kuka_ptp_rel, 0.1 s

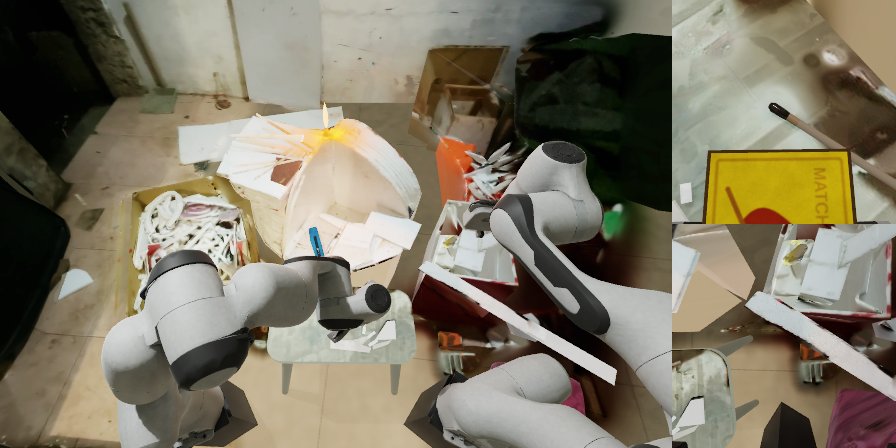R joints -33 -43 -20 -143 -13 101 59, 339 -403 416, -1 0 -100, -9 -100 0, 78. L joints -12 20 7 -133 20 145 -86, 245 -53 86, 17 20 -96, 77 -64 0, 53. Camera -103 -10 1154, 53 0 -85, 1 -100 1

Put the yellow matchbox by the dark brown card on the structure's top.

L: PTP_REL {A1 0.14, A2 -0.01, A3 -0.12, A4 0.02, A5 0.06, A6 -0.03, A7 -0.03}
L: GRIP(53.1)
